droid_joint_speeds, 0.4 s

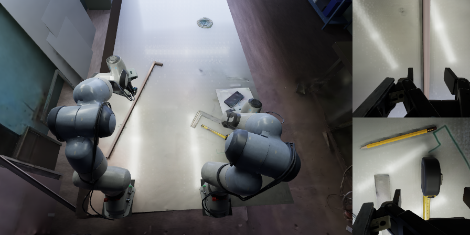R joints -16 -14 -9 -162 -4 147 -81, 331 -440 110, -1 -1 -100, -87 50 1, 88. L joints -5 8 3 -123 -4 138 21, 585 260 188, 11 -4 -99, 35 94 0, 50. Camera -190 -29 1216, 50 -2 -87, -1 -100 2

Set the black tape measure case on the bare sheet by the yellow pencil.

[0.01, -0.08, -0.01, 0.08, -0.01, -0.15, 0.01, 0.00, 0.00, 0.00, 0.00, 0.00, 0.00, 0.00, 0.00, 0.43]
